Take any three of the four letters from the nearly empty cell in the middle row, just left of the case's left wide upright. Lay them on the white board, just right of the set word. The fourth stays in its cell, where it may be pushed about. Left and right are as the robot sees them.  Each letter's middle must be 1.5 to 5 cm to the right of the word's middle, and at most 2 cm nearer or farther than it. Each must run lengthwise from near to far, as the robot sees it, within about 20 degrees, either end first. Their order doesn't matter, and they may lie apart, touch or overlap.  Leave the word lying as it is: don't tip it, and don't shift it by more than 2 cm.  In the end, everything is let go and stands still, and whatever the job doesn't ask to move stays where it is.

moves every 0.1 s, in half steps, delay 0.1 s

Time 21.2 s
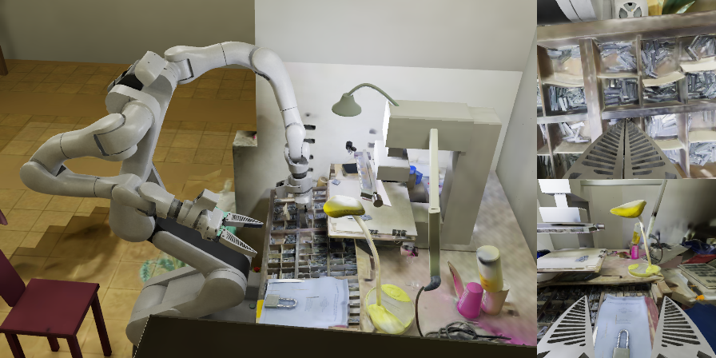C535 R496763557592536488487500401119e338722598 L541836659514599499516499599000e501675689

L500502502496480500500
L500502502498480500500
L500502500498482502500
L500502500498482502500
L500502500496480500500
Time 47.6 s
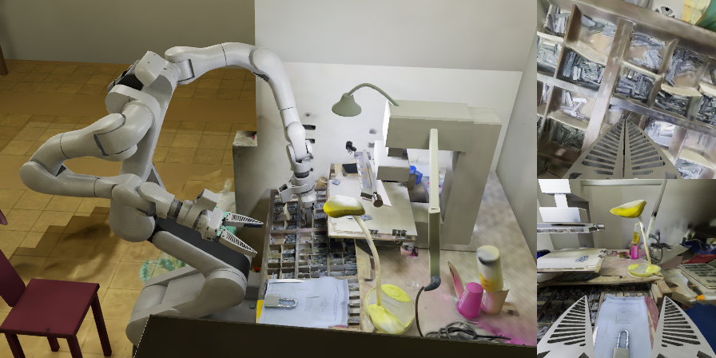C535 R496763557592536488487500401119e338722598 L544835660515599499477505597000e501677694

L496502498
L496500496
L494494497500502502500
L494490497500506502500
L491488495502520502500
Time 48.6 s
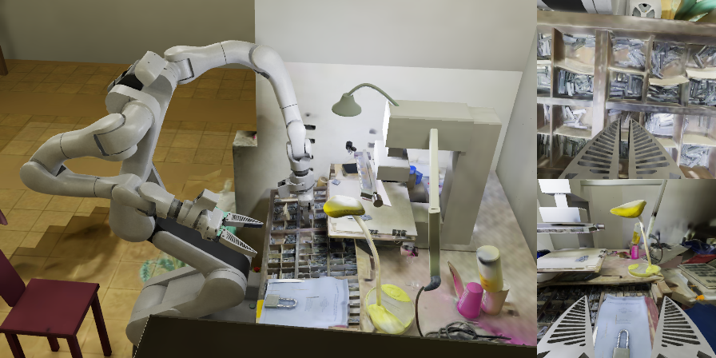C535 R496763557592536488487500401119e338722598 L542833659514599498504501600014e501674691

L498504500502514500500
hold
hold
hold
hold
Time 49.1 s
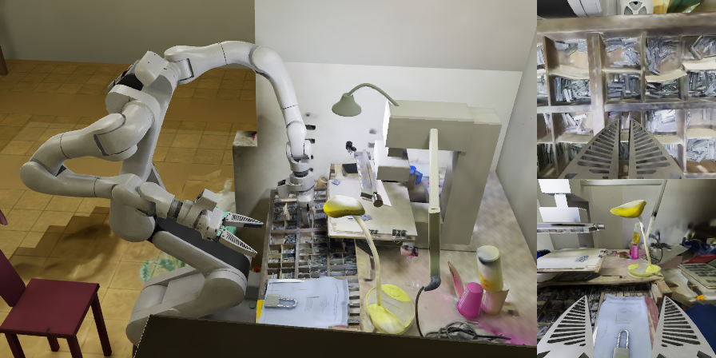C535 R496763557592536488487500401119e338722598 L542834658514599498513500599014e501674690

L494500505502510502495
L491500509504522500495
L493500507504522500495
L490502503502518502495
L494506503502510502495
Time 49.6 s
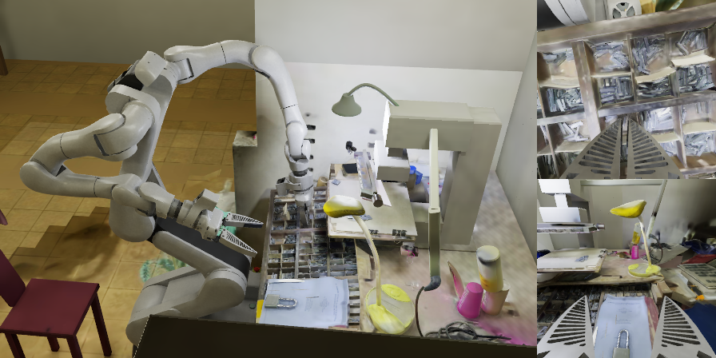C535 R496763557592536488487500401119e338722598 L541834660514599498525498597005e501674689

L500510500
L498510498
L494510499
L496506498
L498506498
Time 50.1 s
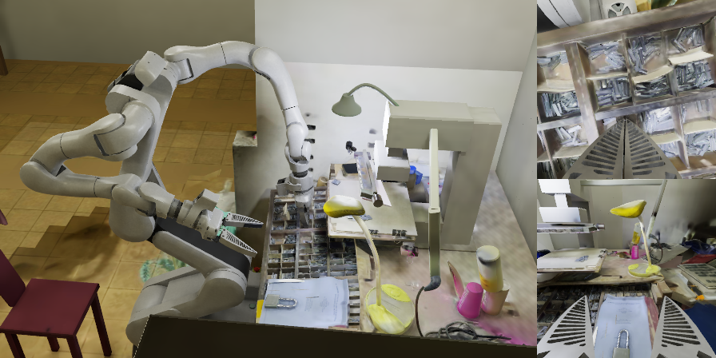C535 R496763557592536488487500401119e338722598 L541835660514599499528497596000e501675688

L498504496498498500500
L498504496498494500500
L500504496498490500500
L499502494498488500500
L502502496498484500500
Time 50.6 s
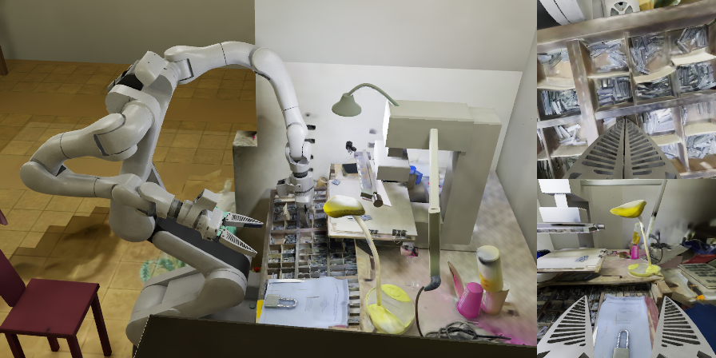C535 R496763557592536488487500401119e338722598 L542836660514599499524498597000e501675688

L502502496496480500500
L502502496496482500500
L504502496498482500500
L502502496498484500500
L504502496498488500500
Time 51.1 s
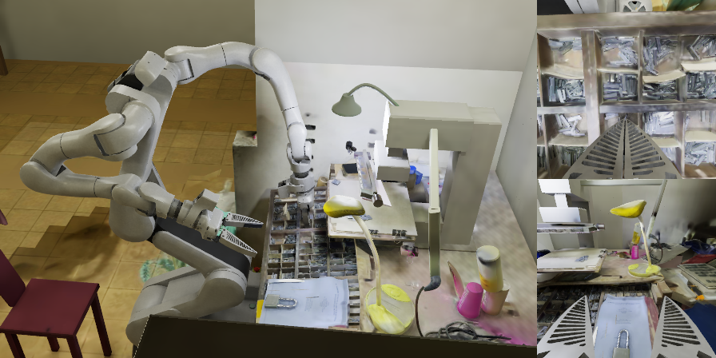C535 R496763557592536488487500401119e338722598 L543835660514599499510500599000e501676689

L502502496498492500500
L502502496
L500500498
hold
L498494498500502502500
L496488498500506502500
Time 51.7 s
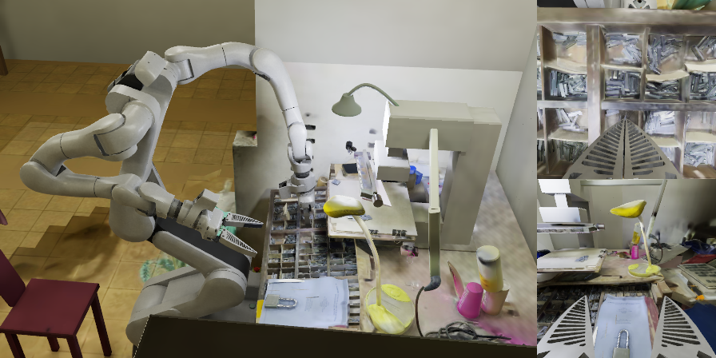C535 R496763557592536488487500401119e338722598 L543835660514599499507500600000e501676690

L495490494500510500516
L491494491502512500516
L489498493502508500510
L494500497
hold
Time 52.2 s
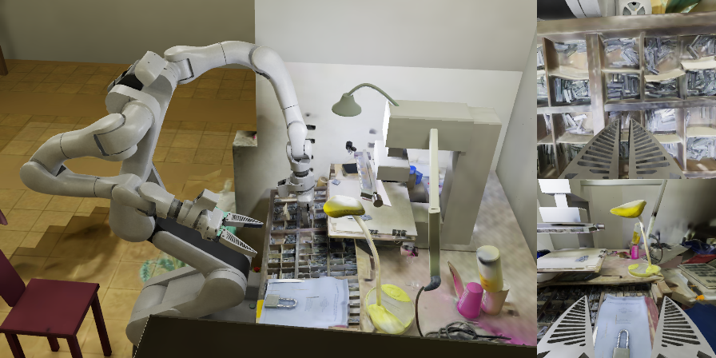C535 R496763557592536488487500401119e338722598 L542834658514599498514500599014e501674689

hold
hold
L502504500500498500500
L502508500
L500510500
L498510498
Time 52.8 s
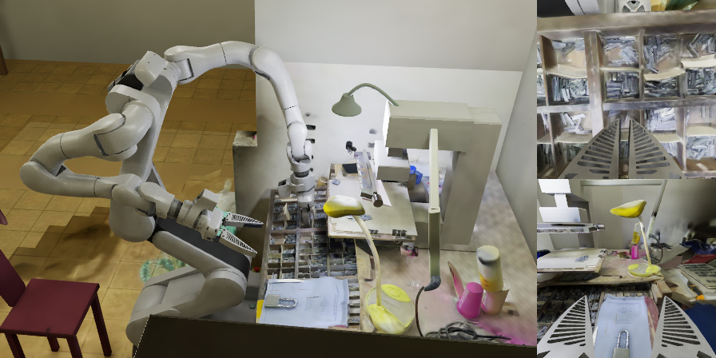C535 R496763557592536488487500401119e338722598 L543834659514599499514499599014e501675689

L498510496
L496508496
L494506497
L494506497
L494506497
L494504497
L494504497
L494504497
L494504497
L494504497
L494504497
L494504497
L494504497
L494504497
L494504497
L494504497
L494504497
L498502498
L500498500
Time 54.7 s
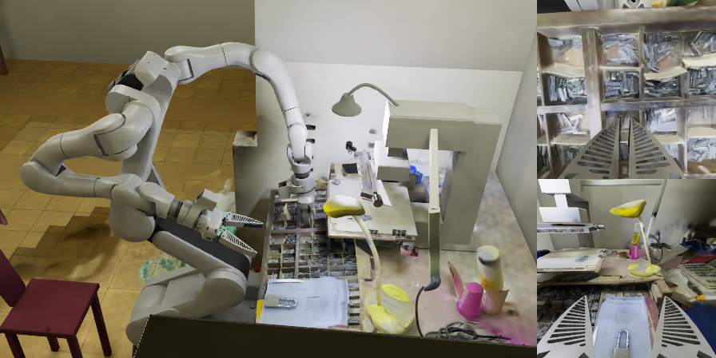C535 R496763557592536488487500401119e338722598 L543835659514599499513499599014e501676688

L502496500
L502496498
L502496498
L500496498
L500498496
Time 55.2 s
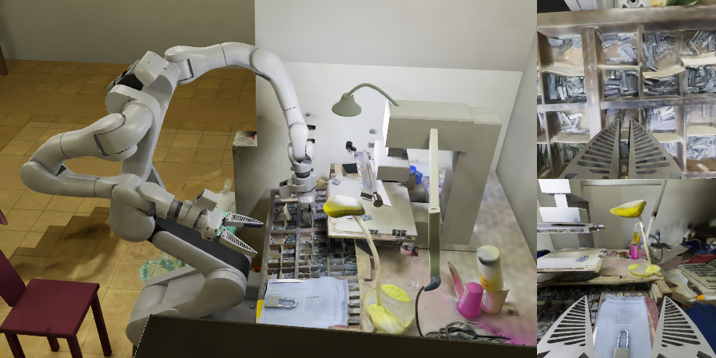C535 R496763557592536488487500401119e338722598 L544835659514599499513499599014e501676688

L497500494
L495500494
L495502494
L495502494
L495502494
L496502496
L496502496
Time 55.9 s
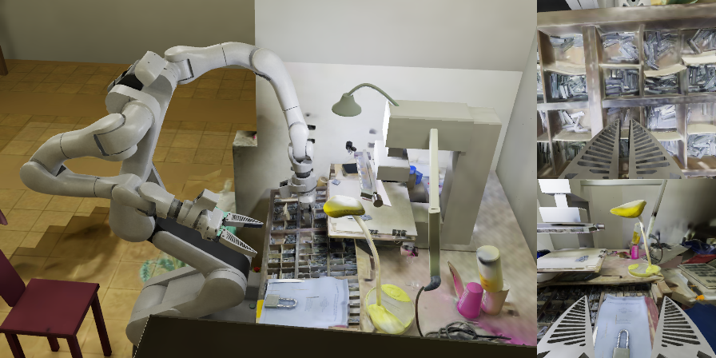C535 R496763557592536488487500401119e338722598 L544835658514599499514499599014e501676688

L496502498
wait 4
L498502500
L496502500
L494504501
L494504501500498502500
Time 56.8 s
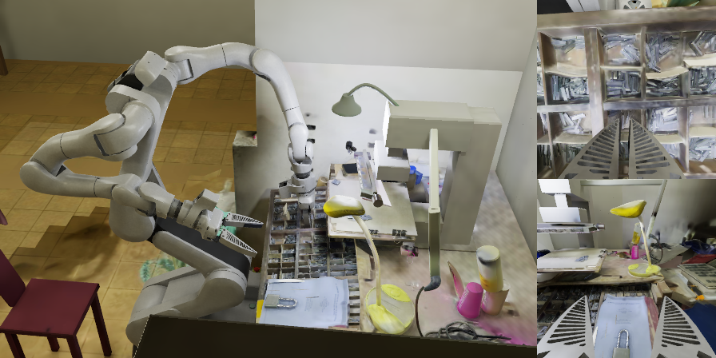C535 R496763557592536488487500401119e338722598 L543835658514599499513500599014e501676688

L496504502
L496504500
L496504500
hold
hold
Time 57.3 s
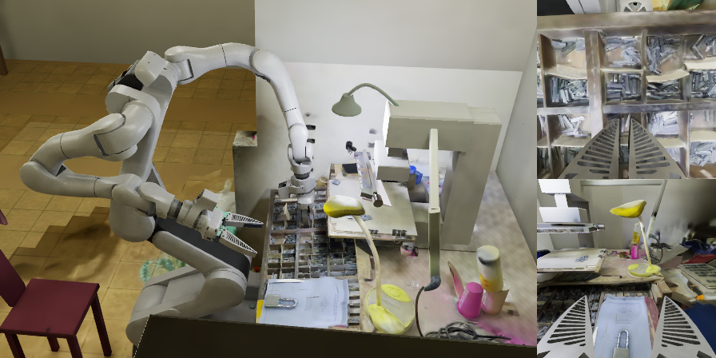C535 R496763557592536488487500401119e338722598 L543836658513599499512499599014e501677688

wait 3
L498502500500500500495
L496502500500500500495
L496504498
L496502498
hold
hold
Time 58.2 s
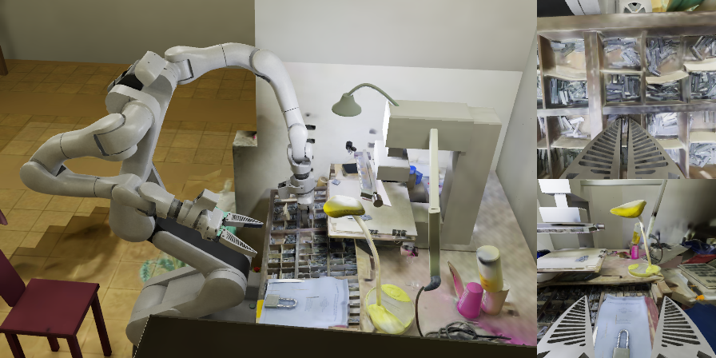C535 R496763557592536488487500401119e338722598 L542836659513599499512499599009e501677688

L498500498498500500495
L500500498498500500495
L502500500500500500495
hold
L504498502
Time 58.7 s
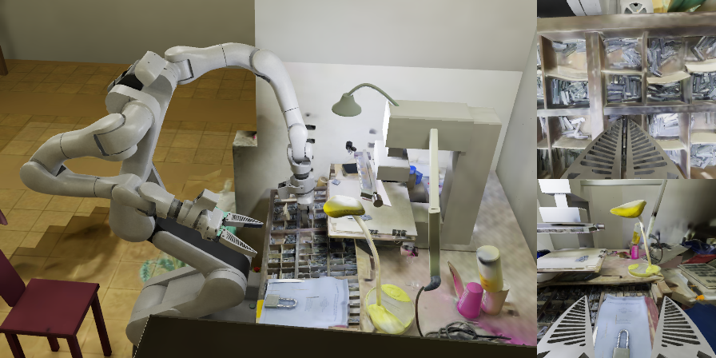C535 R496763557592536488487500401119e338722598 L542836658513599499512500599004e501677688

L506496501500502498507
L506494499
L510492499
L512490501
L508488501
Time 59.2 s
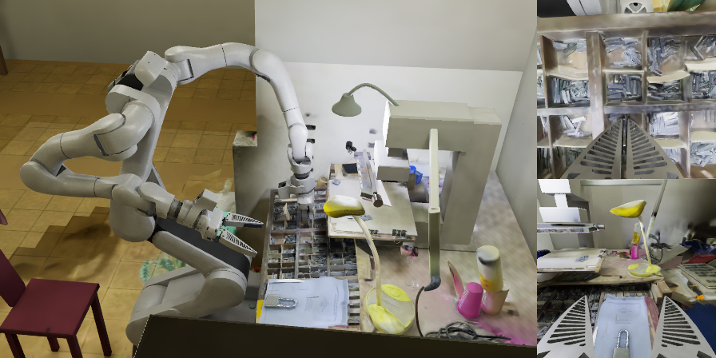C535 R496763557592536488487500401119e338722598 L542835658513599498512500599004e501676688

L504488502
L500486502
L500490502
L504494502
L504496504
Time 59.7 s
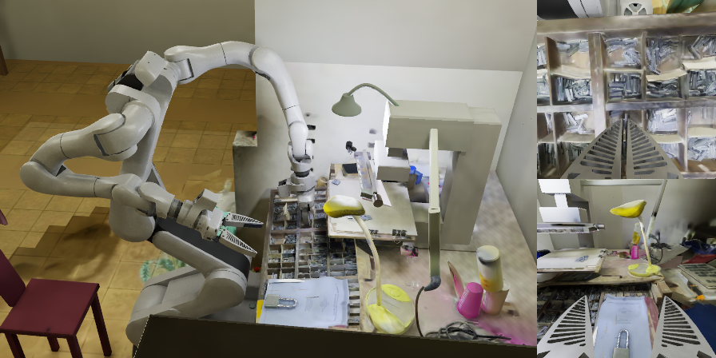C535 R496763557592536488487500401119e338722598 L542833658513599498513500599004e501675689

L504496504
L504498502
L504498502
L502498502
L502498502
L504498504
L502498502
hold
L502498502
L504498502
L504494502
L502488502
L502484502
L502484502
L500484502
L498484502
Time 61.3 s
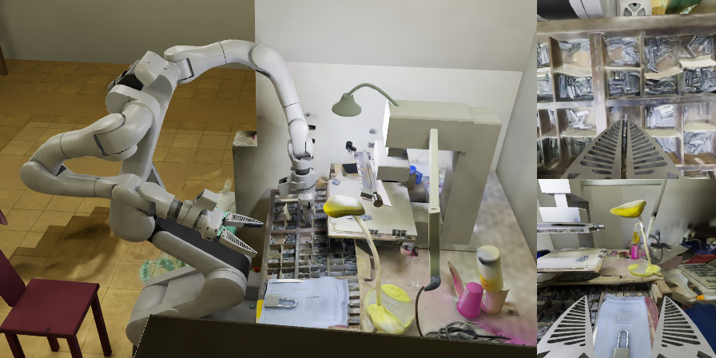C535 R496763557592536488487500401119e338722598 L543831658514599498513500599004e501673690

L496482502
L496482502
L498480502
L500480502
L498474502
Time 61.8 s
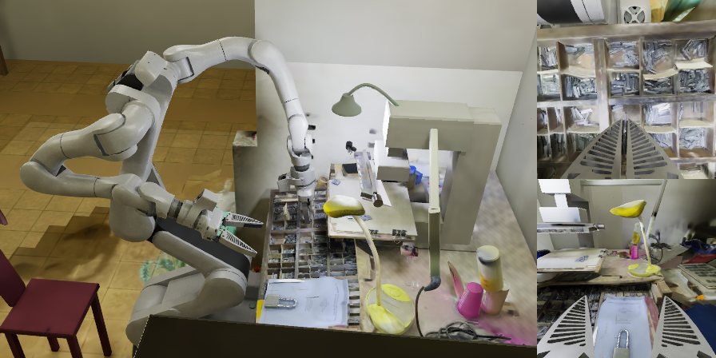C535 R496763557592536488487500401119e338722598 L542827658513599498513500599004e500669691

L496468502
L498456498
L497446492
L500434480500500498500
L501424472
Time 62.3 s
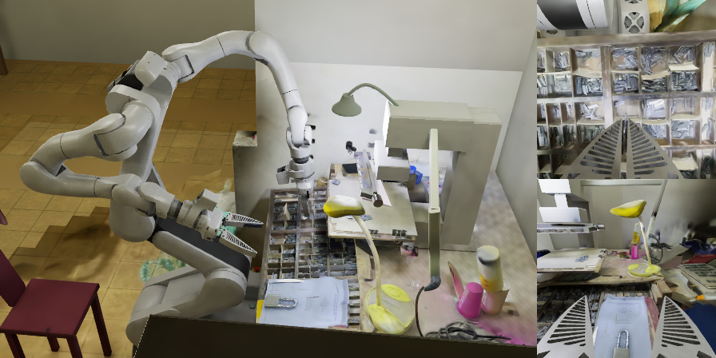C535 R496763557592536488487500401119e338722598 L541817657513599499513499599004e498661693

L505418457500498496500
L508414447
L514406444499500492500
L514400446499500490500e467432480
L518392460498500486500e458422489
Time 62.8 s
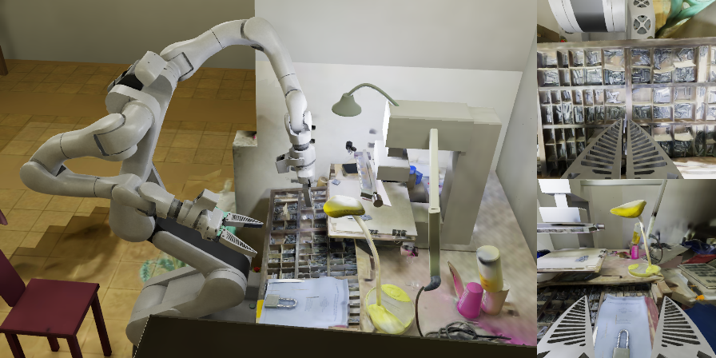C535 R496763557592536488487500401119e338722598 L542796645516599498511500599004e493648691

L523384473498500480500
L525382487497500478500
L528382497497500478500
L544400497498498482500
L559420491496498486500
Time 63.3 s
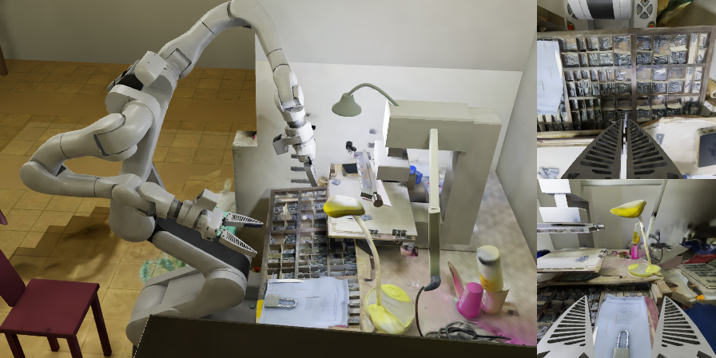C535 R496763557592536488487500401119e338722598 L547769641531595497512499599004e483631693

L559460489497500492500
L551492490
L539506491
L522506495
L516510496e506508481
